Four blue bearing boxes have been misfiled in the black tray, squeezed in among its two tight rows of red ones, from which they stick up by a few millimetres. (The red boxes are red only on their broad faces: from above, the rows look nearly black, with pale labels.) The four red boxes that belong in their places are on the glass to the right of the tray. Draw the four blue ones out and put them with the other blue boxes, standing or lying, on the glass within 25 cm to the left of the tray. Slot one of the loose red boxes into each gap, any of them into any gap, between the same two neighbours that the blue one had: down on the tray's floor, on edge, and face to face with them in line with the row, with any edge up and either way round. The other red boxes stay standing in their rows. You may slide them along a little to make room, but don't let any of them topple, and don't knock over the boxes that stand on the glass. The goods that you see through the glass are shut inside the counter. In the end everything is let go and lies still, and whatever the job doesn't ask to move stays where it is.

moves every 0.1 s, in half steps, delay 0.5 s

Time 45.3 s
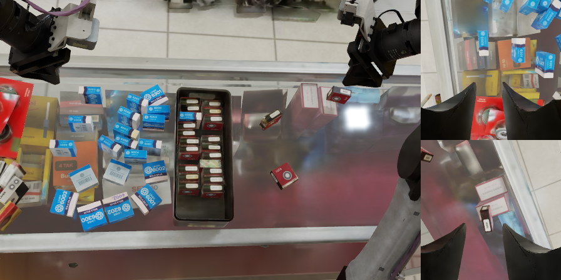C567 R589692364448584513533506594044 L459685352557582498501496400030

R498502498502496504500 L481494508501496506500
L481494508504496504500
R498502498 L481494510504496504500
L481494506502496504500
L481494506502496504500
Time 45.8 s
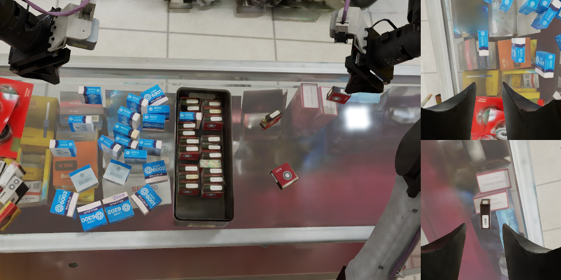C567 R590694364451586511524502597044 L459685352557582498501497400030

L481494506502496504500
L481494506502496504500
L481494506502496504500
L483494508504496504500
R496502498 L487496507
R496502498 L494496503
R496502498 L496496500
R496504498 L496496500
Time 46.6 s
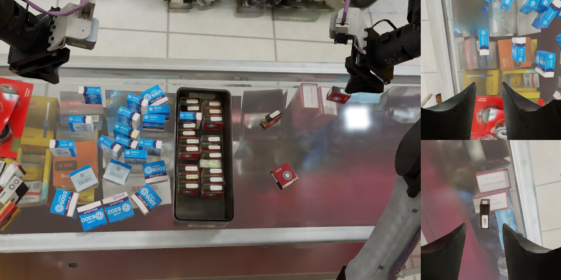C567 R590694364451586511523501597044 L458685353557582498501497400030

R498504498 L496496500
R498504496 L496496500
R498502498 L498496500
R498502498 L498496500
L498496500
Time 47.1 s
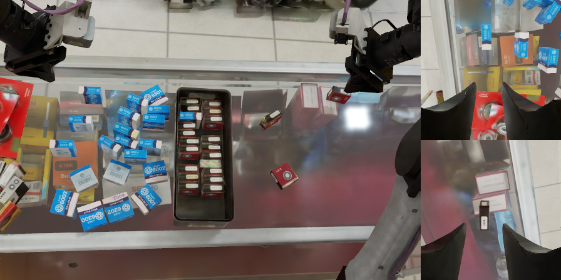C567 R590694364449586511522501598044 L457685353556583499502497400030

L496496500
L496496500
L498496500
R499512494496502502500 L498496500
R501524488494502503500 L496496500
R499538486494504503500 L498496500
R503546492496504502500 L498496500
R504544496 L498496500
R506538499 L496496500
R508532503500504500500 L496496500
R508528503500504498500 L498496500
R508518505500504498488 L498496500
R508512503500504498488 L498496500
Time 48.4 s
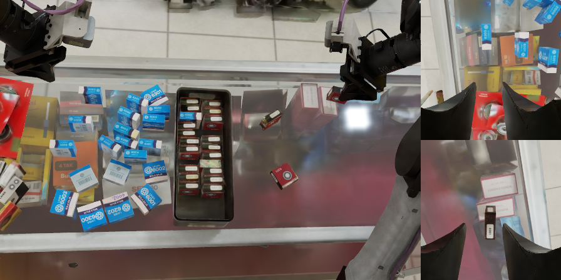C567 R589701362448585509522504597044 L457685353556583499502497400030

R506508503500504500461 L498496500
R506508499498504500468 L498496500
R506506499498504500486 L498496500
R506506499498504500486 L498496500
R506506499498504500486 L498496500
